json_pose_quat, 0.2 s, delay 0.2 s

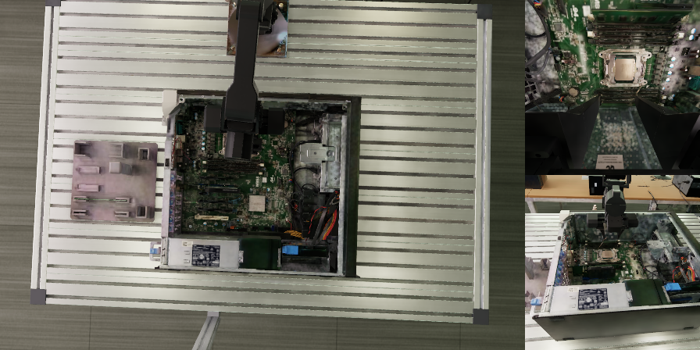R 279 -49 95, 0 0 -100, -10 -99 0, 51. Camera 467 -20 1399, -5 0 -100, 6 100 0
{"arm": {"position": [0.279, -0.049, 0.095], "rotation": [0.002, -0.999, 0.052, -0.002], "gripper": 0.051}}

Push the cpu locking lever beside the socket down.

{"arm": {"position": [0.282, -0.036, 0.080], "rotation": [0.002, -0.999, 0.052, -0.003], "gripper": 0.038}}
